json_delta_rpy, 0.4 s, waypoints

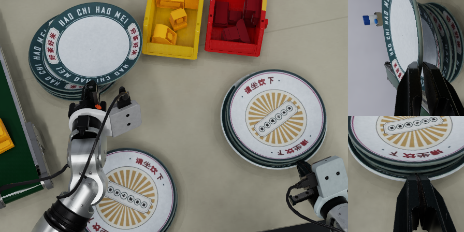R 289 -265 50, 85 24 -47, 28 -96 0, 0. L 452 103 121, 89 -3 -45, -45 2 -89, 6. Camera 79 -9 914, 36 -3 -93, -10 -100 0

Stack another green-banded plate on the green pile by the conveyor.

{"right": {"position": {"x": -1.1, "y": 1.9, "z": -3.5}, "rotation": {"roll": 1.0, "pitch": 0.7, "yaw": -0.1}}, "left": {"position": {"x": 15.6, "y": 32.8, "z": -31.1}, "rotation": {"roll": 0.5, "pitch": -0.7, "yaw": 5.4}, "grip": 0.00}}
